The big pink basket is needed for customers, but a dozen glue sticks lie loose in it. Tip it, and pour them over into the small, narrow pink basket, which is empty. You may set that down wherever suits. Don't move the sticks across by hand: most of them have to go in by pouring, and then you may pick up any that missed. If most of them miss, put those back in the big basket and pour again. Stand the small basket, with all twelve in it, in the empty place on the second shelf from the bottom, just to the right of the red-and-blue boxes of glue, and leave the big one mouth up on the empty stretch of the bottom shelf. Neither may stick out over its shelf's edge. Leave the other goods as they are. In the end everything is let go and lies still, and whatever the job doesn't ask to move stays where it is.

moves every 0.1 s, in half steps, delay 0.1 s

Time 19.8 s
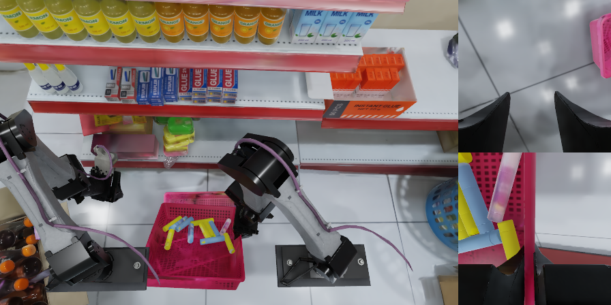C570 R515747272477596485596520482005 L409753307528590533595480474048

R502514486496488500496
R505512489498490500496
R505512490498490498496
R505512490498490498496
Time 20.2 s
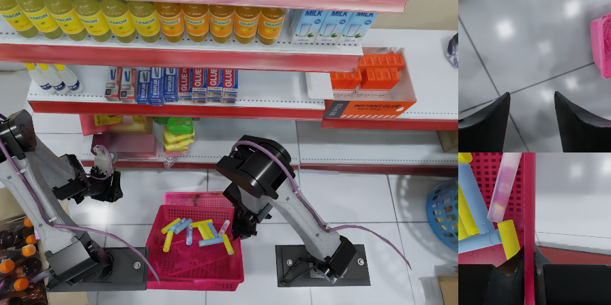C570 R514747271478596484597520483005 L409753307528590533595480474048

R505512490498488500496
R507510491498490500496
R507506493498492500496
R503502494500494500496
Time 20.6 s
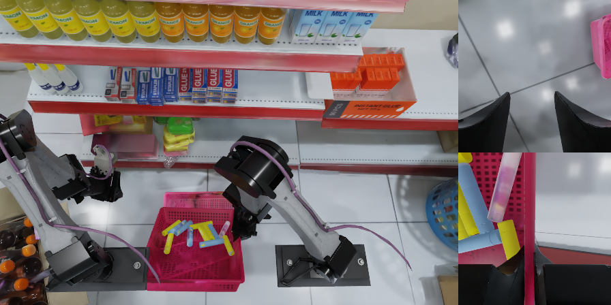C570 R515748270479596482597519485005 L409753307528590533595480474048

hold
hold
hold
hold
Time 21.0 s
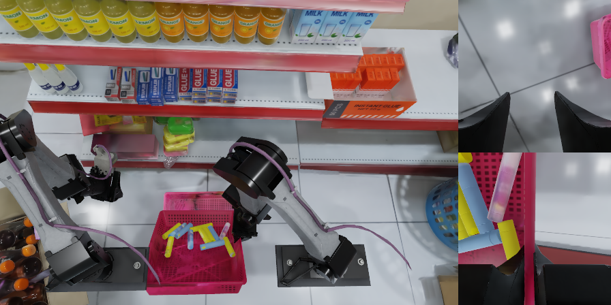C570 R515748269479596482597519488005 L409753307528590533595480474048

hold
R500498500496500500496
R500498498494500499496
R501494494482500498496
R503490490472500497496
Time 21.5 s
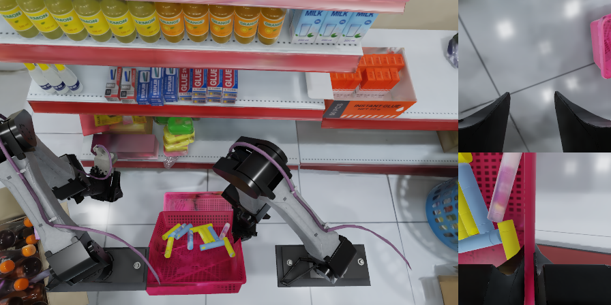C570 R515748269480596479598518488005 L409753307528590533595480474048

R503490494468500501496
R500494500467500504496
R496496504467500506496
R498496502467498506496
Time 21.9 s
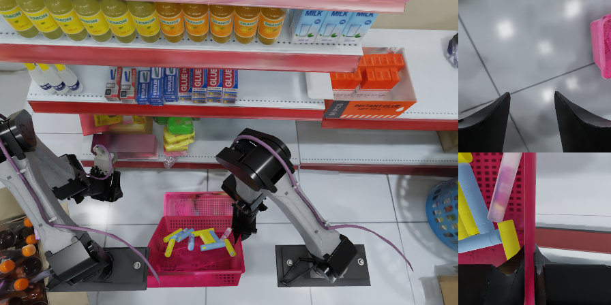C570 R515748268483592463598512484005 L409753307528590533595480474048

R498496502469498507496
R497496506471498509496
R497496508473498509496
R499496508473498509496
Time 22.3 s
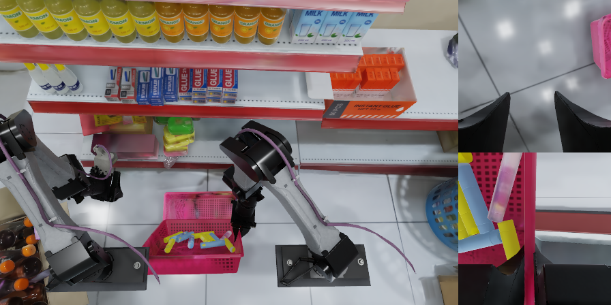C570 R515749269484584449598508482005 L409753307528590533595480474048

R499496508475498507496
R501494508475498507496
R501492510477500508496
R501492510479500508496
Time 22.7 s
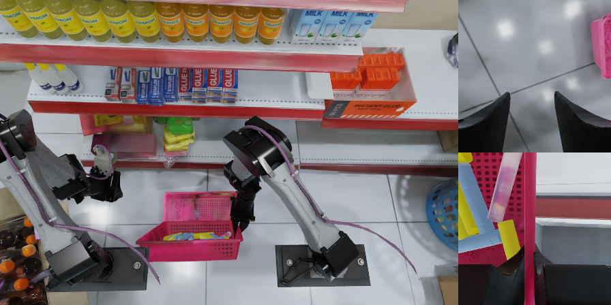C570 R515749272484577438598505481005 L409753307528590533595480474048

R501492510479500508496
R503490508479498508496
R503490508479498508496
R505490511479500508496
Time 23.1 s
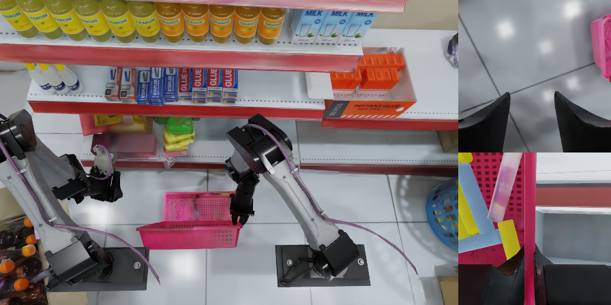C570 R515748274484570431598504481005 L409753307528590533595480474048

R505492513479500508496
R505490513479500506496
R505490513477500506496
R504490515477498508496
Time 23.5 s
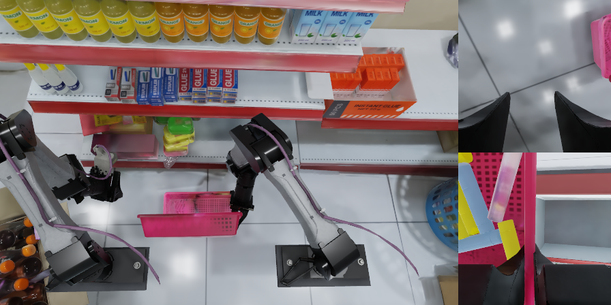C570 R514748277483562424598501480005 L409753307528590533595480474048

R506490517477500508496
R506490517477500508496
R507490513481500508496
R507492513485498508496
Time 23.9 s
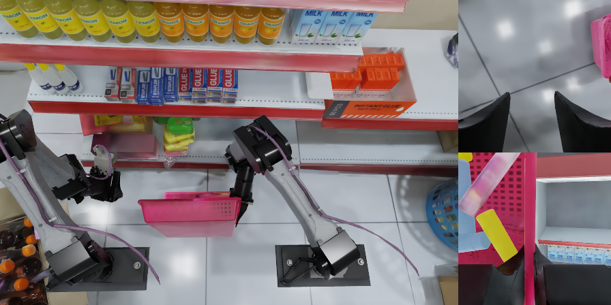C570 R514746280483552416598499479005 L409753307528590533595480474048

R509492513485498506496
R511494513485498504496
R517498512486496500496
R519500506486494498496
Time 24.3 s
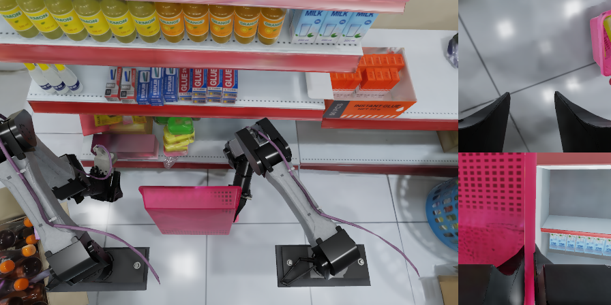C570 R512745283480546413597501478005 L409753307528590533595480474048

R520502500492494499496
R521504496496494500496
R521502494496494498496
R521502494496494498496
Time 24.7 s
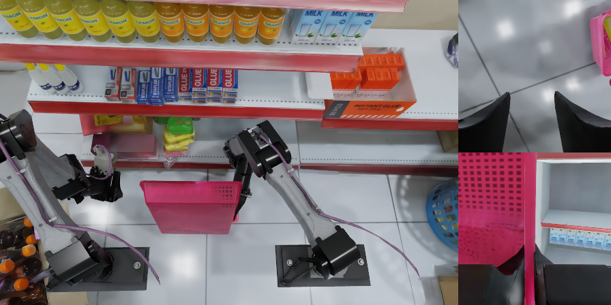C570 R512745284479542411597501477005 L409753307528590533595480474048

R523500494496494496496
R521502494496494496496
R517502496498494496496
R511502495
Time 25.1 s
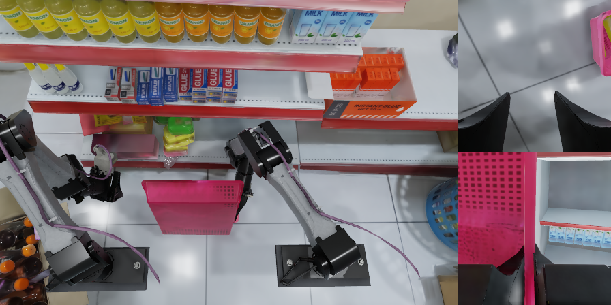C570 R514744284480540411598500478005 L409753307528590533595480474048

R506502497
hold
hold
hold
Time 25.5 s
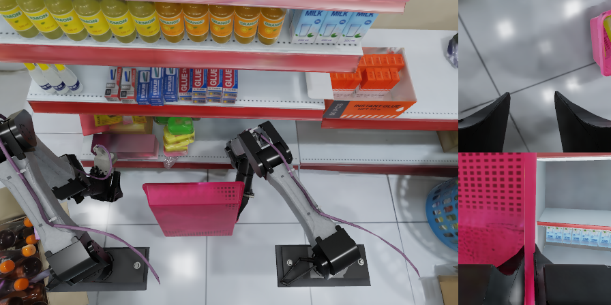C570 R515745283482540410598499480005 L409753307528590533595480474048

hold
R499496494504504500496
R497494488508508499496
R492482481516516498496
R479464492526524499496
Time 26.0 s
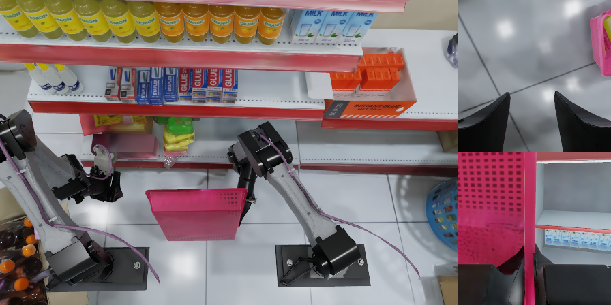C570 R517748278482542411598499479005 L409753307528590533595480474048

R473450505530530499496
R475444507530536497496
R485448504529540493496
R494448501527542491496
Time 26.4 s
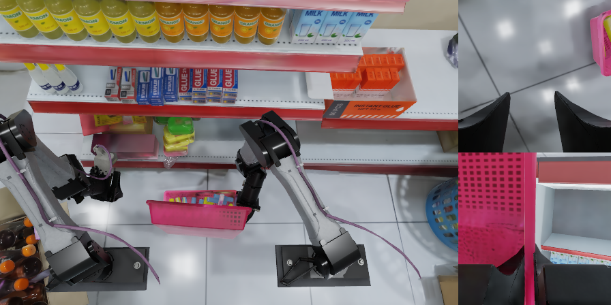C570 R517745275472559424595506470005 L409753307528590533595480474048

R501450508525544489496
R504452515528544487496
R512458523530544485496
R515462526530544483496
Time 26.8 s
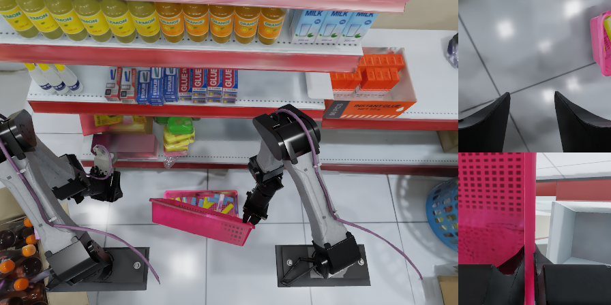C570 R520740274461573443588510453005 L409753307528590533595480474048

R519468530528544483496
R523472533528544483496
R526474535528544481496
R528476537528544479496
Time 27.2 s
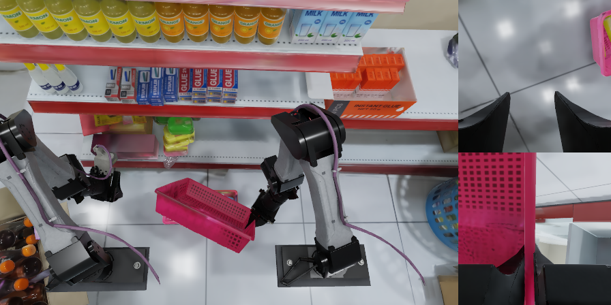C570 R525736278459585466578514439005 L409753307528590533595480474048

R529480545528546479496
R533482550528546479496
R536484554529546477496
R538486556529546475496
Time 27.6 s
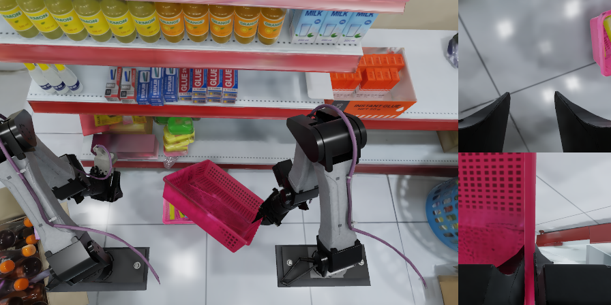C570 R531734282464592488566517427005 L409753307528590533595480474048

R539490565529546475496
R543492569529548473496
R544494575529548471496
R546494579529548471496
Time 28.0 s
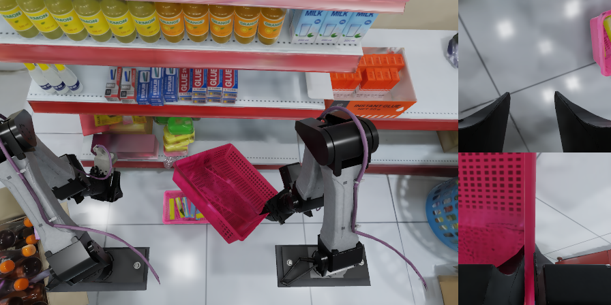C570 R538733288476597507555519418005 L409753307528590533595480474048

R545496587530548469496 L512500499
R544498591530550469496 L522500500498500504500
R540498591527546471496 L551500495493498507500
R530498598529542473496 L577500494491498509500
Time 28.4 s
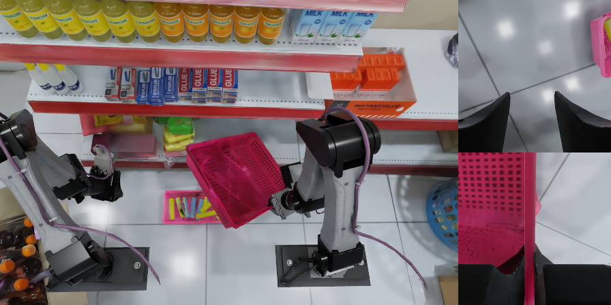C570 R545734295495598518541519411005 L410753308526591534595482475048

R524500595529538475496 L594502488487494509500
R517498568522528482496 L564502485489490507500
R515504562518528482496 L558504480489486509495
R513510562514528479496 L565506479491486511495
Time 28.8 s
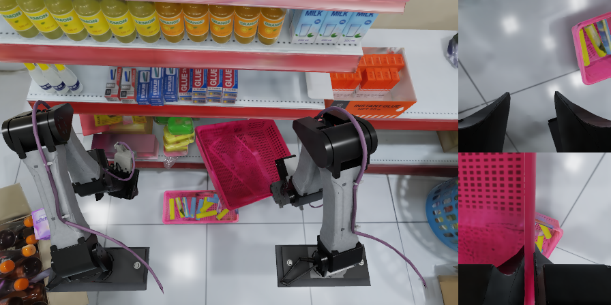C570 R548735306509596527532523408005 L423753309523592531595486474048

R512512576518530478496 L581508477489486513500
R510504572520528482496 L566508471489488509500
R508506573520528480496 L560510470491484511500
R506510573520528478496 L561512472495484513500
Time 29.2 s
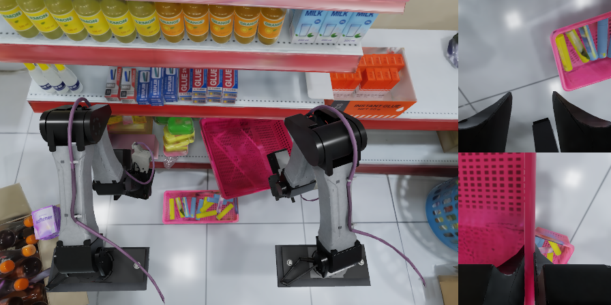C570 R550738312521594527526522406005 L435753309518594529596489475044

R503516585523528474496 L575514472494484515500
R504506577522524478496 L557512472495484511500
R504506577522524478496 L550514481501482512494
R502510579523524476496 L556516486502482514494
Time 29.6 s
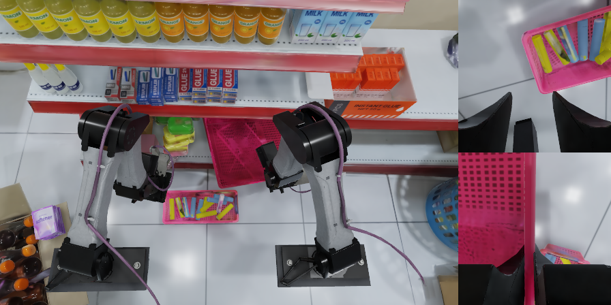C570 R549742320533590527521521404005 L448754306513595528597493477043

R499516586523526474496 L570520489504484515500
R498508576524522481496 L555516494505486513500
R498504578526522481496 L551516493507482513500
R498506578524520481496 L553520490509482513500
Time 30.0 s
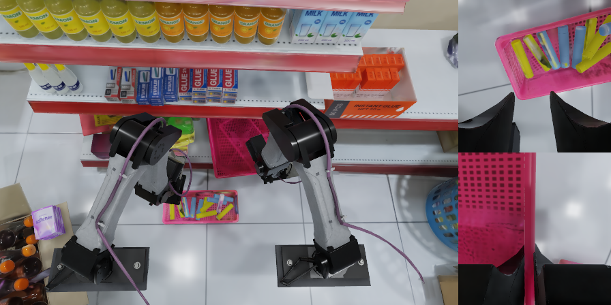C570 R549747328544586526516521404005 L459756305507595529598498480038

R495510584522520478496 L568522489511484513500
R496504572524516482496 L551518491511486511500
R494500572525514489496 L551518497513484511495
R495498568521510490496 L553520496513484513495
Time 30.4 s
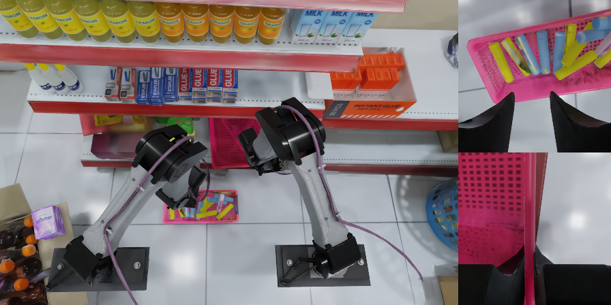C570 R548751336552582525513521403005 L471759303502595532599504484037

R492502570519508492496 L567524495515484514500
R495498562519508494496 L555518498515488510500
R498500556519508494496 L554516502519486508500
R502502553517508494496 L553518498519486510500
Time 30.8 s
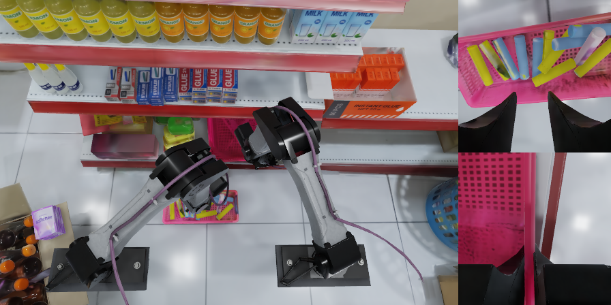C570 R545753342552581526512523403005 L483762302496593536599509488034

R502506555517508494496 L567520495521488510500
R503500549515508494496 L555516498519490508500
R505498547515506494496 L556514502519488506500
R507500545517506494496 L556514502521488508500
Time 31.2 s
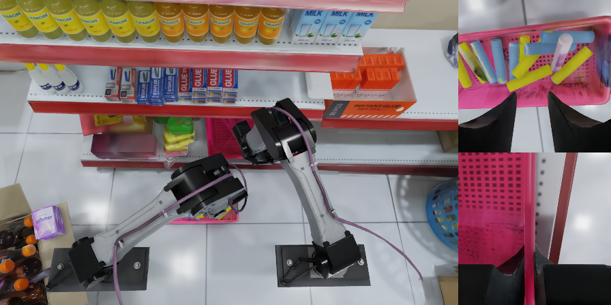C570 R544756345552581526512523403005 L494764301491591541599513492034

R509504543517506494496 L569516497523488509500
R510502537515508494496 L557512498521492506500
R507500531513508495496 L558514502522492504500
R505496527512508497496 L550516505521490506500
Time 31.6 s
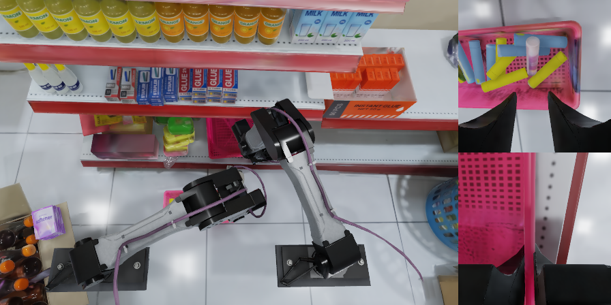C570 R544758348554579527513524404005 L506766300487587547598517496034

R506494523512508499496 L550518505521492506500
R506494523512508497496 L544514501520494504500
R506494523512508497496 L526510503516496502500
R506494523512508499496 L511518507514498502500
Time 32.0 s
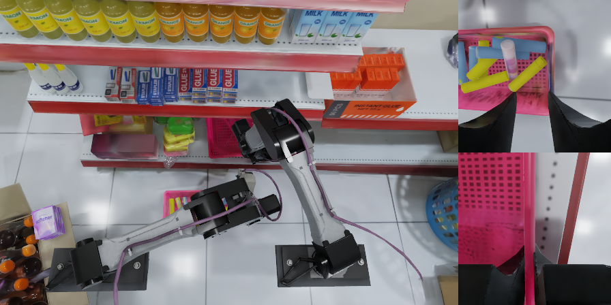C570 R544758348554579527513524404005 L515767300483584551598519500034

R506494519512506499496 L499526508511498505500
R504494515510506499496 L495532506509500507500
R503496508506504497496 L494530503507500507500
R502496504 L498524504508502505500
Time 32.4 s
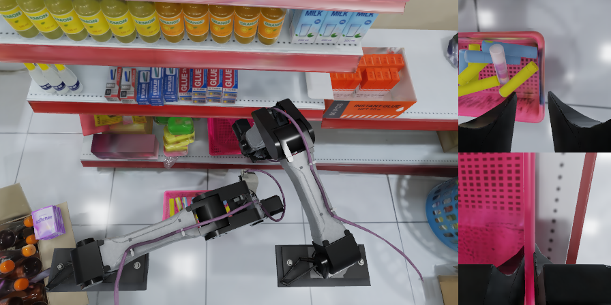C570 R545758350555579529511527404005 L517770302483583553598519502034

R499494506 L500522504508502505500
R502496504 L500522504508502505500
L496522504508502505500
L492518501508502505500
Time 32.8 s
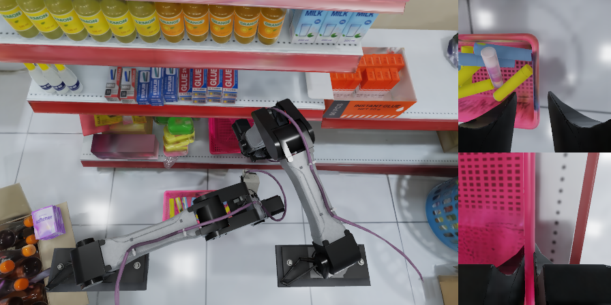C570 R545758351556578529510529405005 L518773302483583553598519503034

L490512501507502507500
L492508501508502505500
L492508501508502505500
L492508501508502505500
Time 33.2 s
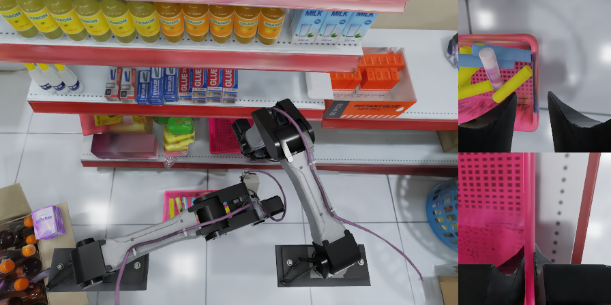C570 R545757351556577530510529405005 L518774302482583553598519503034

L490508501508502505500
L492506499506502505500
L496504498
hold
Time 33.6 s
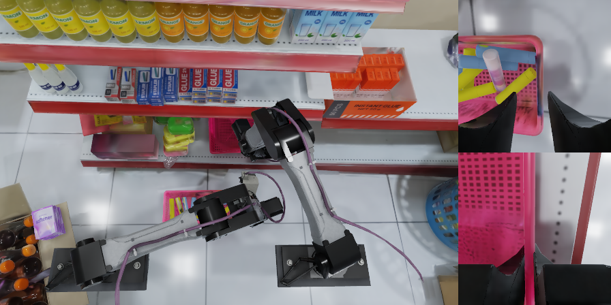C570 R545757351556577530510529405005 L517775302481581555598521503034

hold
hold
hold
hold
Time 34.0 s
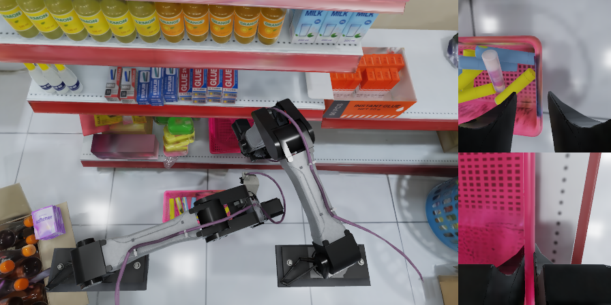C570 R545757351556577530510529405005 L517775303481580556598521502034

R500500504 L500510498
R499500508 L500520496
R499498510500500502523 L497536494498502500493
R499498506500500502523 L493546491498502500493
R500498500500500500540 L491544493498502500484
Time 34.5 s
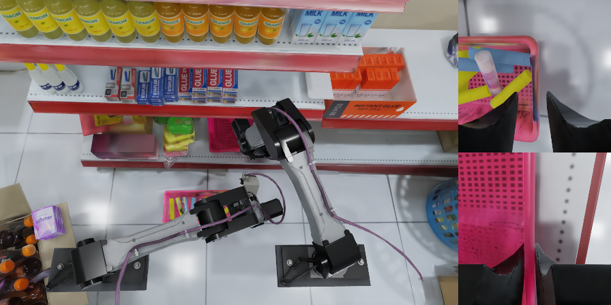C570 R545757353556577530510530405018 L517778302481580556598521502029

R503498494502498502524 L494538495498502498488
R501496494504498502530 L502532498498502496493
R503494486502496500517 L500532498
R508484479504494500517 L500524498498502498491
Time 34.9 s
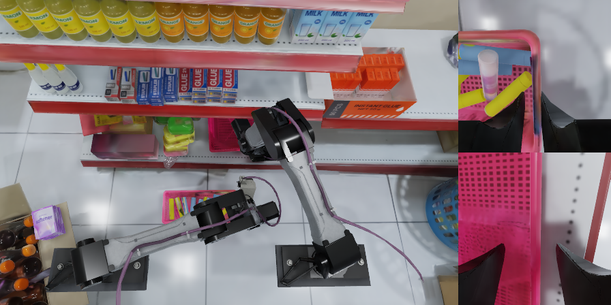C570 R545757354556576533510533406061 L515785302481580556598521502016

R508470481510492501508 L502512500498502498491
R510450481512490501509 L504504500498502500490
R509434489516490502505 L502504500498502500495
R519430488516490502505 L500502498
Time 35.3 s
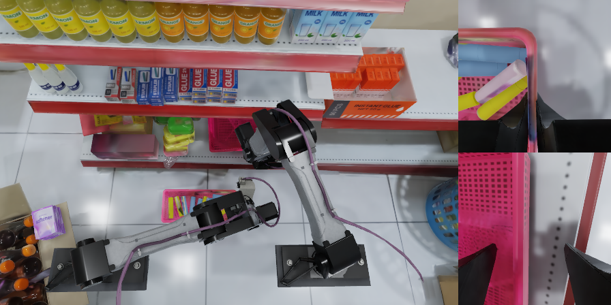C570 R547755351555574540512540409076 L516787302482580557598520502005

R532436481514490500500 L498500498
R552446467508492499500 L496480498
R567452461504492498500 L496462498
R573460454498492498500 L496444498
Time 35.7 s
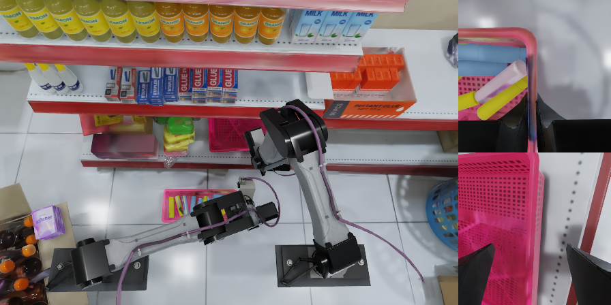C570 R553746349552569550514551415080 L516787302482581557598520502005

R570466449490492497500 L506426503
R554476451488490499500 L527418513
R547480453486490502500 L546422523505502492496
R548482451483490504500 L550434525507502491496
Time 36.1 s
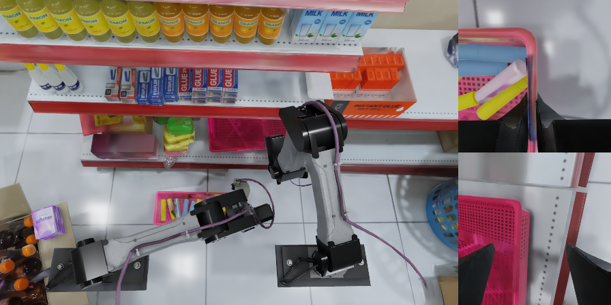C570 R566742342555568549514550415080 L510784298479582553597524501005

R554482446479492504500 L540446522507502493496
R534484461485490504500 L528454519504502496496
R534486465485490506500 L526456519504502496496
R542488464485490506500 L528456519506502497496
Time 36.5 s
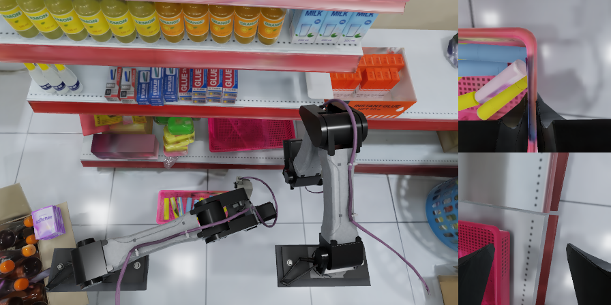C570 R577741334557571542514543411080 L512781299481582554598522502005

R553488457483490506500 L528458519506502497496
R538488466487490505500 L524466519506502497496
R536490468487486505500 L511478513
R543490471487486507500 L497492506
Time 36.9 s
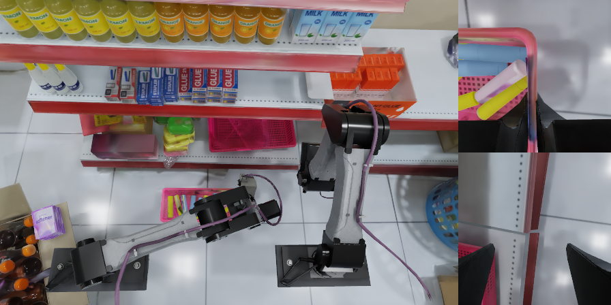C570 R587740328557573536512536408080 L517776301484582555598519501005

R556492466485488506500 L490502501
R539492474489488507500 L490506499
R536490482491484505500 L492506499
R544490483491484507500 L492506499
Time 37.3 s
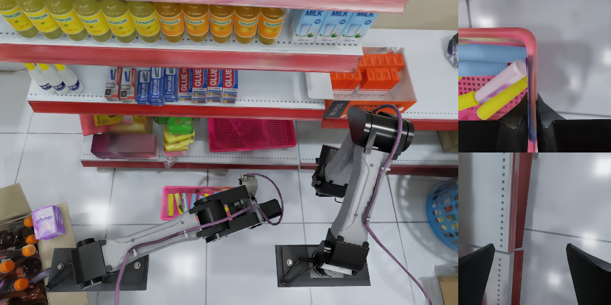C570 R598741322558576531511530405080 L517775302483581556598519501005

R556492480489486507500 L492506499
R544492487491486505500 L494506497
R532490499495482506500 L494506497
R528488505497482506500 L494506497
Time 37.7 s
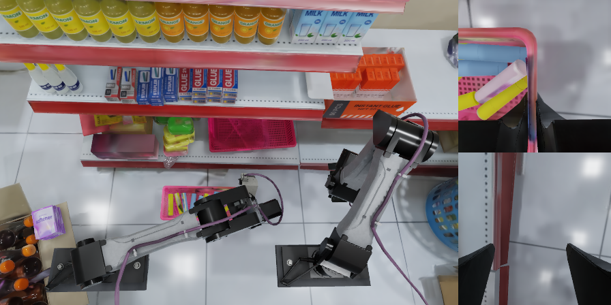C570 R609741317557578526510524403080 L517775302483581556598520501005

R526488505499484506500 L494506497
R523488507500488504500 L496506498
R517486510502488504500 L494506497
R513486513502488504500 L496504498
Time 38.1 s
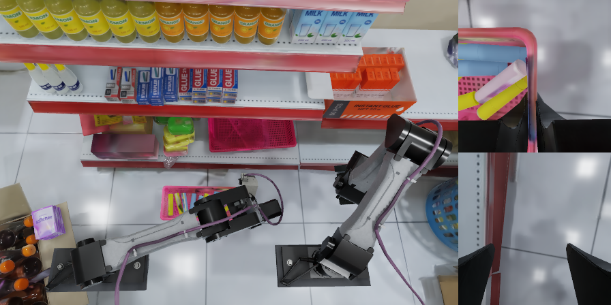C570 R614742315556579524512520403080 L517775302483581556598520501005

R511486513504490504500 L494504499
R510484515504490504500 L496504498
R510484515506490505500 L496504498
R511484513506490503500 L496504498
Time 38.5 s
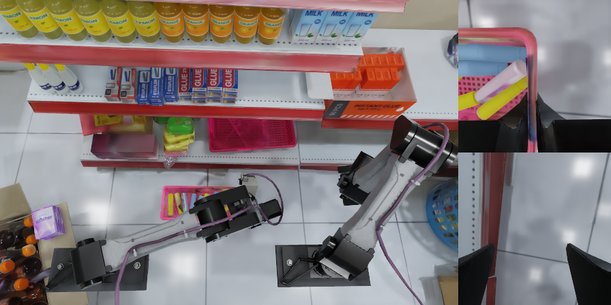C570 R617742314556580522513518403080 L517775302483581556598520501005

R506482515506490503500 L496504500
R502482518506490503500 L496504500
R500482522508492503500 L496504498
R498482522508492503500 L496504498
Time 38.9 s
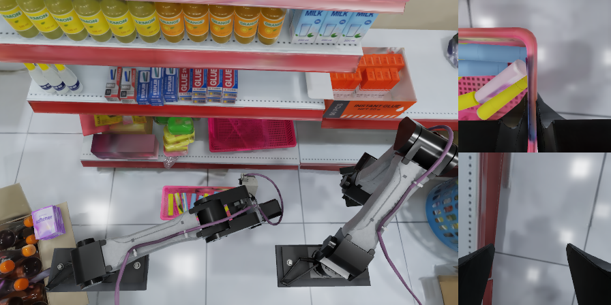C570 R619742313556580522514517402080 L517775302483581556598520501005

R496482520508494505500 L496504498
R496482520508492505500 L496504500
R496482520510492503500 L496504500
R496486516508494503500 L498504500
